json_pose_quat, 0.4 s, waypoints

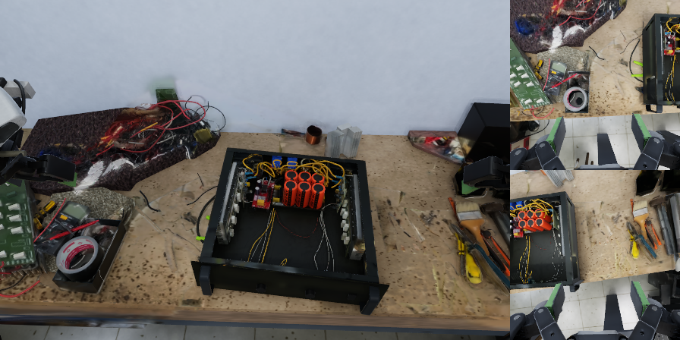R 362 -352 380, 45 3 -89, -13 -99 -10, 88. L 354 382 393, 50 -2 -87, 0 -100 2, 88. Camera -25 8 833, 68 5 -73, 5 -100 -2
{"right": {"position": [0.362, -0.352, 0.380], "rotation": [0.034, -0.970, 0.074, -0.231], "gripper": 0.088}, "left": {"position": [0.354, 0.382, 0.393], "rotation": [0.010, 0.966, 0.002, 0.258], "gripper": 0.088}}

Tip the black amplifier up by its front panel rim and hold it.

{"right": {"position": [0.397, -0.263, 0.332], "rotation": [0.078, -0.935, 0.316, -0.141]}}
